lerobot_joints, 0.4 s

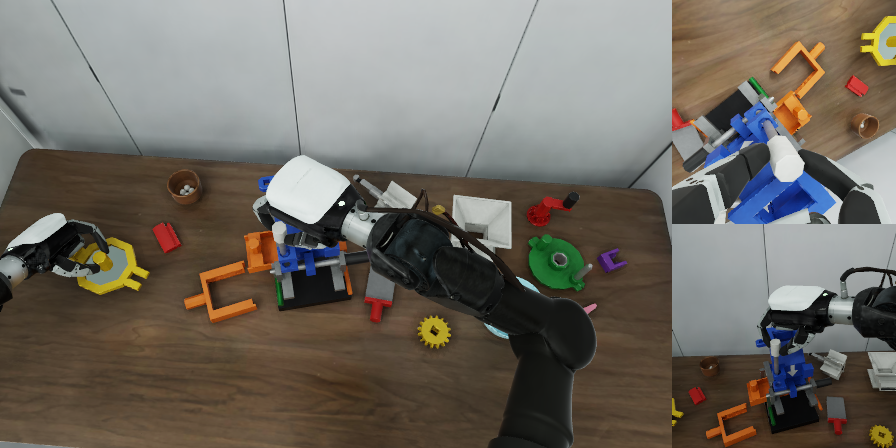R joints -71 -32 42 -16 -18 16 44, 428 53 294, 7 27 -96, 36 89 28, 19, tips -2 136 179, -6 172 175, -16 123 108, -30 128 112, -51 130 118. L joints -18 54 0 14 10 2 -42, 449 410 73, -12 -63 -77, 98 -18 -1, 24, tips 46 139 167, 43 181 163, 39 129 100, 54 131 101, 76 130 103. Camera 102 -56 1005, 44 4 -90, 8 -100 0
{"right_j1.pos": -71.1, "right_j2.pos": -31.7, "right_j3.pos": 42.4, "right_j4.pos": -16.1, "right_j5.pos": -18.5, "right_j6.pos": 16.3, "right_j7.pos": 44.2, "right_grip.pos": 20, "right_thumb_x.pos": -1.7, "right_thumb_y.pos": 135.8, "right_thumb_z.pos": 179.4, "right_index_x.pos": -5.8, "right_index_y.pos": 172.4, "right_index_z.pos": 175.4, "right_middle_x.pos": -16.2, "right_middle_y.pos": 122.8, "right_middle_z.pos": 108.4, "right_ring_x.pos": -29.8, "right_ring_y.pos": 128.3, "right_ring_z.pos": 112.1, "right_little_x.pos": -51.0, "right_little_y.pos": 129.9, "right_little_z.pos": 118.1, "left_j1.pos": -17.8, "left_j2.pos": 53.7, "left_j3.pos": 0.5, "left_j4.pos": 14.4, "left_j5.pos": 10.2, "left_j6.pos": 1.5, "left_j7.pos": -42.1, "left_grip.pos": 24, "left_thumb_x.pos": 45.7, "left_thumb_y.pos": 139.5, "left_thumb_z.pos": 167.3, "left_index_x.pos": 43.5, "left_index_y.pos": 180.9, "left_index_z.pos": 163.1, "left_middle_x.pos": 39.4, "left_middle_y.pos": 128.6, "left_middle_z.pos": 100.3, "left_ring_x.pos": 54.3, "left_ring_y.pos": 130.8, "left_ring_z.pos": 101.3, "left_little_x.pos": 76.0, "left_little_y.pos": 130.2, "left_little_z.pos": 103.0}

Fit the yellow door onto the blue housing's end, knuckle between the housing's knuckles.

{"right_j1.pos": -71.1, "right_j2.pos": -31.7, "right_j3.pos": 42.4, "right_j4.pos": -16.1, "right_j5.pos": -18.5, "right_j6.pos": 16.3, "right_j7.pos": 44.2, "right_grip.pos": 0, "right_thumb_x.pos": -1.8, "right_thumb_y.pos": 135.6, "right_thumb_z.pos": 179.4, "right_index_x.pos": -5.8, "right_index_y.pos": 172.2, "right_index_z.pos": 175.3, "right_middle_x.pos": -16.2, "right_middle_y.pos": 122.9, "right_middle_z.pos": 108.4, "right_ring_x.pos": -29.8, "right_ring_y.pos": 128.3, "right_ring_z.pos": 112.1, "right_little_x.pos": -51.0, "right_little_y.pos": 129.9, "right_little_z.pos": 118.1, "left_j1.pos": -14.9, "left_j2.pos": 56.3, "left_j3.pos": -1.2, "left_j4.pos": 3.1, "left_j5.pos": 18.3, "left_j6.pos": 0.8, "left_j7.pos": -39.1, "left_grip.pos": 0, "left_thumb_x.pos": 45.7, "left_thumb_y.pos": 139.4, "left_thumb_z.pos": 167.3, "left_index_x.pos": 43.4, "left_index_y.pos": 180.6, "left_index_z.pos": 163.0, "left_middle_x.pos": 39.4, "left_middle_y.pos": 128.6, "left_middle_z.pos": 100.3, "left_ring_x.pos": 54.3, "left_ring_y.pos": 130.8, "left_ring_z.pos": 101.3, "left_little_x.pos": 76.0, "left_little_y.pos": 130.2, "left_little_z.pos": 103.0}
